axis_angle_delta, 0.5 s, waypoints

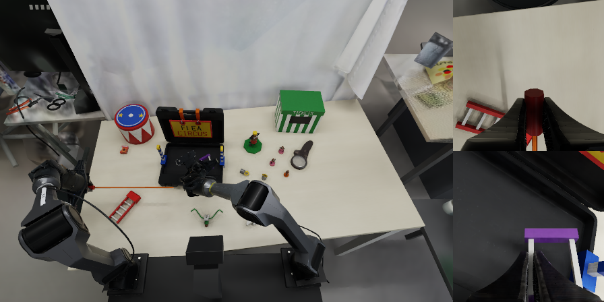R 392 48 66, 73 -8 -68, 28 -87 40, 4. L 275 462 137, 23 0 -97, 97 -4 23, 15. Camera -112 -33 950, 54 -3 -84, -5 -100 0

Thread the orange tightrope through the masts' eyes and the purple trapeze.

right position: 0.1 1.0 1.9; rotation: -0.71 -0.18 0.68 12.9; gripper: 0.0
left position: 3.3 5.6 0.6; rotation: -0.04 -0.74 -0.67 0.7; gripper: 0.0
